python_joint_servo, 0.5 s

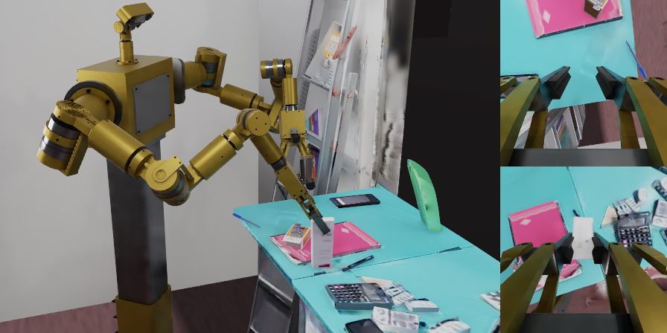R joints -26 67 57 -79 37 93 18, 655 -179 129, 52 22 -83, 39 -92 0, 25. L joints 14 76 -40 -91 -66 108 -19, 475 164 129, 17 -30 -94, -86 -51 0, 46. Camera 983 -1676 860, -32 88 -34, 94 34 0
right.servo_j([-0.461, 1.165, 0.995, -1.379, 0.639, 1.622, 0.311])
right.gripper.move(0.025)
left.servo_j([0.245, 1.328, -0.692, -1.580, -1.147, 1.877, -0.328])
left.gripper.move(0.046)

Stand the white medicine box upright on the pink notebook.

right.servo_j([-0.388, 1.274, 0.990, -1.255, 0.581, 1.632, 0.316])
right.gripper.move(0.014)
